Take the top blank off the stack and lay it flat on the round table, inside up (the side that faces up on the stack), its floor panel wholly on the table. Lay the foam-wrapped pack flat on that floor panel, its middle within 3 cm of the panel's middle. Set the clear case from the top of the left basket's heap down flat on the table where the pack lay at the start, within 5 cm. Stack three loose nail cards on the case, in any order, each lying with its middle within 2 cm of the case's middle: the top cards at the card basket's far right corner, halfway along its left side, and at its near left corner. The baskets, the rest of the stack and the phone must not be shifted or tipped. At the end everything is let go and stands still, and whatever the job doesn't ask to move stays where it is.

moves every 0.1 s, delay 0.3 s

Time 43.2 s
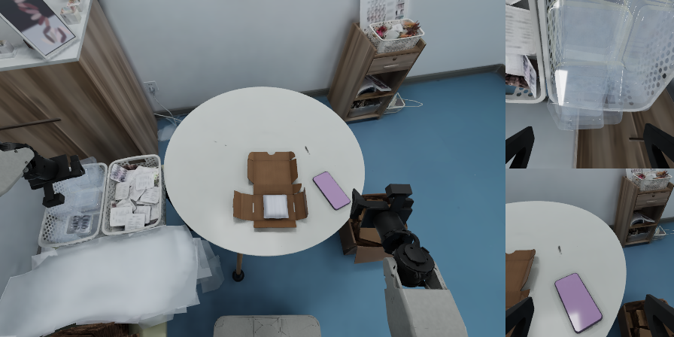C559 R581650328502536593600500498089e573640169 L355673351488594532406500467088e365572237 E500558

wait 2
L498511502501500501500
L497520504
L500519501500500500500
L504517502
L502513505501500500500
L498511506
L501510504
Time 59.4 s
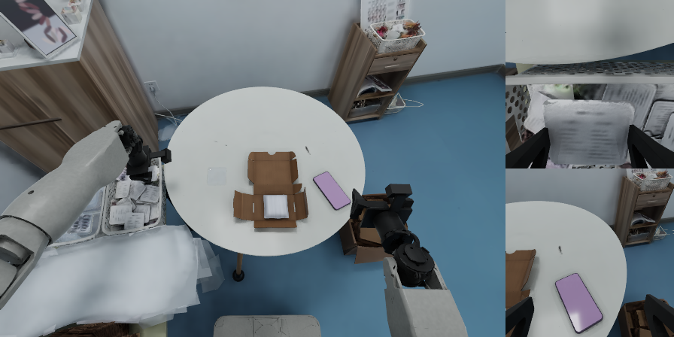C559 R581650328502536593600500498089e573640169 L413692363499600502518502402061e396608259 E500558

L534494510502503498490
L533495509501503499490
L534496508
L535495508501502499490e518509508
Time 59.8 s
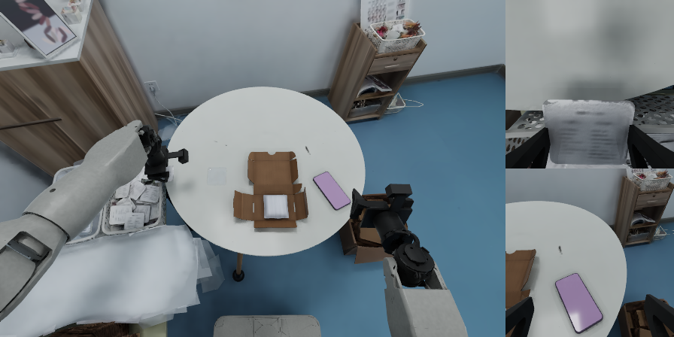C559 R581650328502536593600500498089e573640169 L426692365501600502515501401061e401611262 E500558

L536494509502503499490e518509508
L536496507501503498490
L535499505
L534498506500502499490
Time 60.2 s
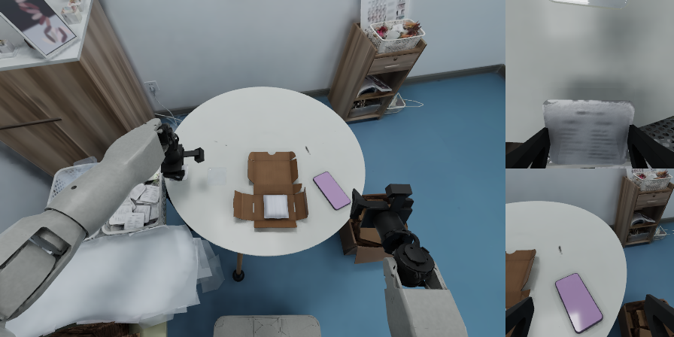C559 R581650328502536593600500498089e573640169 L440692367501600502512502401061e407614265 E500558

L535496508
L534494510501502499490
L532495510
L529497508501502499490
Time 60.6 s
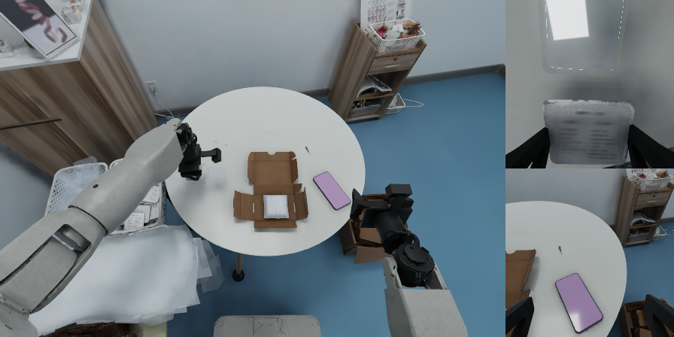C559 R581650328502536593600500498089e573640169 L454693367503600501508500400061e413617268 E500558

L518497506
L511504506
L507509506
L503508506
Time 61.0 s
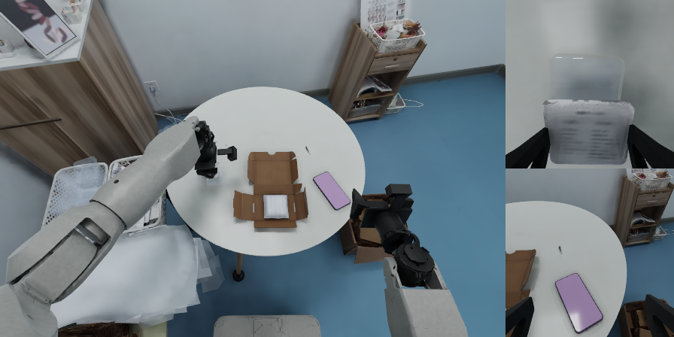C559 R581650328502536593600500498089e573640169 L467694369505600501505500400061e420618271 E500558

L502507504
L501507504
L499507504
L498507503
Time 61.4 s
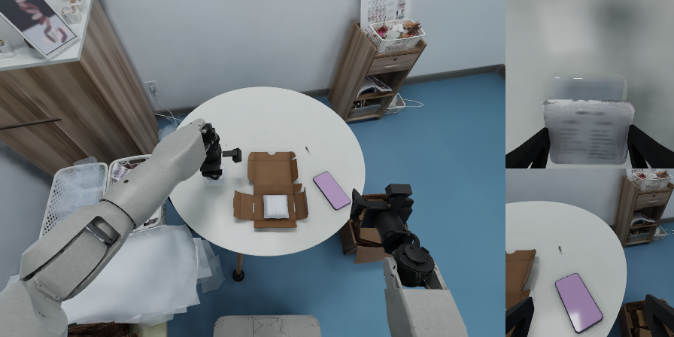C559 R581650328502536593600500498089e573640169 L468697370505600501506500400061e423619272 E500558

L498507503
L498506502
L499506503
L499504503
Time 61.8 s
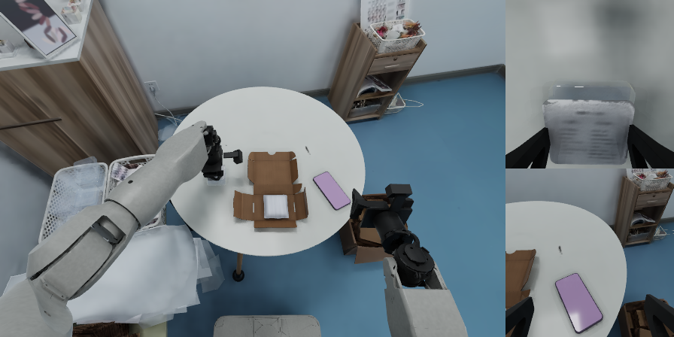C559 R581650328502536593600500498089e573640169 L468701370505600501506501400061e425620273 E500558

L498501503
L498499503
L498498503
L498498504
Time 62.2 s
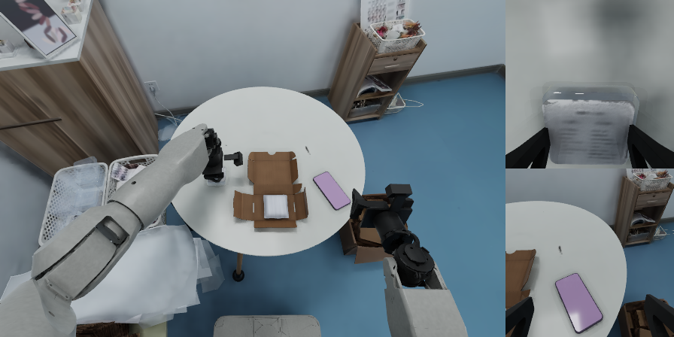C559 R581650328502536593600500498089e573640169 L468703370505600501506501400061e426621272 E500558

L498498504
L498497504
L498498503
L498499502
L499499502
L499499501
hold
L499499501500501500516
L500500501500501500516
L500500501500500500514
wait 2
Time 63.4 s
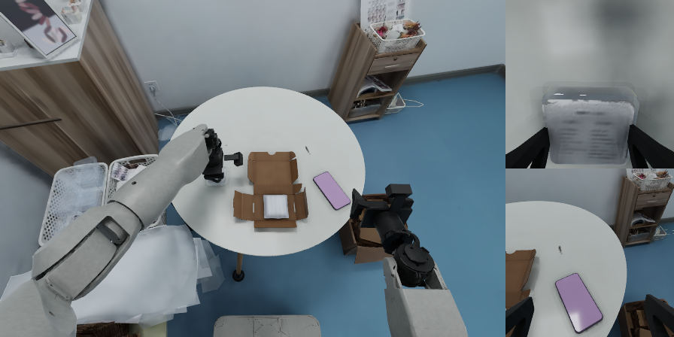C559 R581650328502536593600500498089e573640169 L468703370505600501505501400073e426621272 E500558

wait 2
L500486499
L499473499
L489470499502500501500
L477475500503500502500
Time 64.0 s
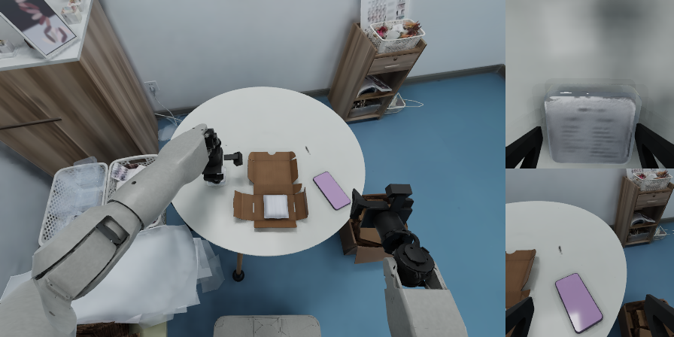C559 R581650328502536593600500498089e573640169 L468702370505600501505500400075e424620272 E500558

L465486495502499503500
L461494493502498504500
L460499491502499504500
L461502489502499504500
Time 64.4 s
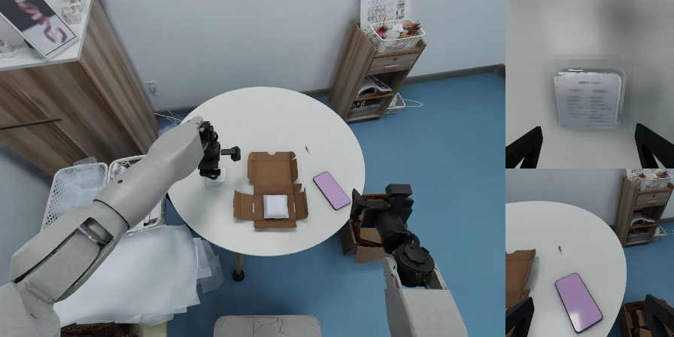C559 R581650328502536593600500498089e573640169 L463692370503600504504504400075e417617270 E500558

L463502489502499503500
L464501490502499503500
L462500491502499503500
L462500491502499504500
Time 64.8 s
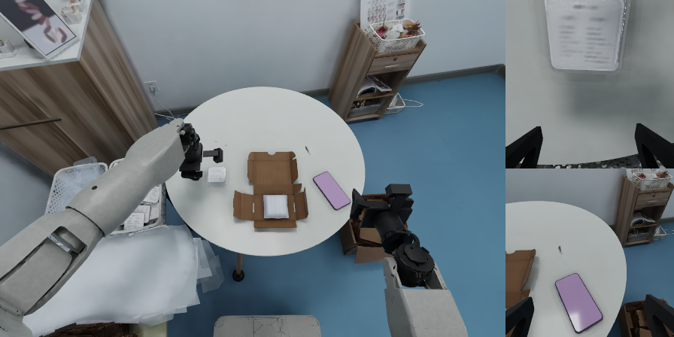C559 R581650328502536593600500498089e573640169 L448691366498600507506507400075e408615265 E500558

L463500490502499504500
L464500490502500503500
L464500490502500503500
L462500490502499503500e485497482
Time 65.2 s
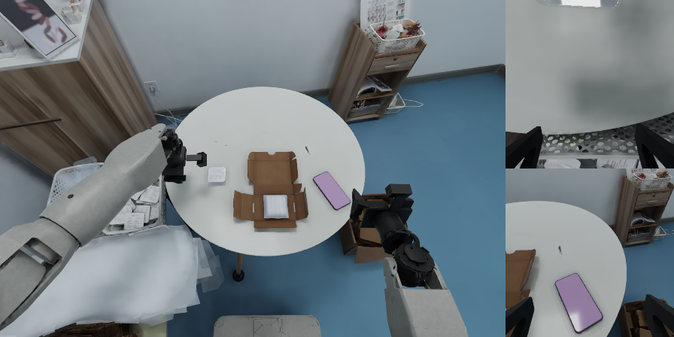C559 R581650328502536593600500498089e573640169 L433691363493599510508510401075e400613259 E500558

L462500490502499503500e486497482
L464503489501499503500
L465503487501500504500
L464501489502499504500
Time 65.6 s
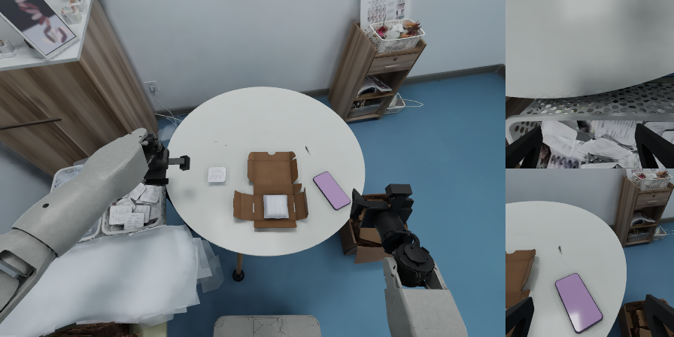C559 R581650328502536593600500498089e573640169 L419689362489598514508515401075e394610253 E500558

L463499490502499503500
L462499491502499503500
L463499491502499503500
L464500490502499503500
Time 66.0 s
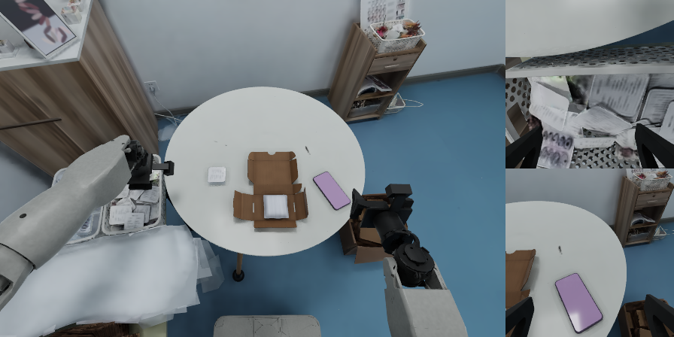C559 R581650328502536593600500498089e573640169 L405690357483597516508518402075e388607248 E500558

L465502489501499503500
L468503490501500503500
L480503494
L484506496500499501500
